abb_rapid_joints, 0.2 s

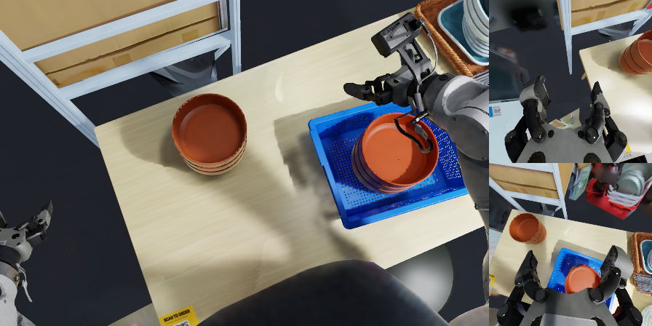R joints -80 -50 110 -124 -37 -1 76, 456 -345 350, 77 22 -60, 25 -97 -3, 121. L joints 80 -84 -114 -117 62 -31 -72, 469 334 260, 77 -21 -60, -26 -96 0, 80. Camera 202 1 1062, 24 -10 -97, -37 -93 0
T_ROB_R: MoveAbsJ [-80.0,-49.6,110.4,-124.4,-36.8,-1.3,76.4], vmax, fine, tool0;
T_ROB_R: g_MoveTo 120.6;
T_ROB_L: MoveAbsJ [80.2,-84.0,-113.8,-116.7,62.5,-30.9,-72.4], vmax, fine, tool0;
T_ROB_L: g_MoveTo 79.5;

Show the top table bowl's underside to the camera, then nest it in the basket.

T_ROB_R: MoveAbsJ [-81.8,-45.4,109.7,-124.0,-35.0,1.2,75.5], vmax, fine, tool0;
T_ROB_L: MoveAbsJ [77.4,-82.2,-106.5,-115.4,63.2,-25.8,-75.5], vmax, fine, tool0;
T_ROB_L: g_MoveTo 41.8;
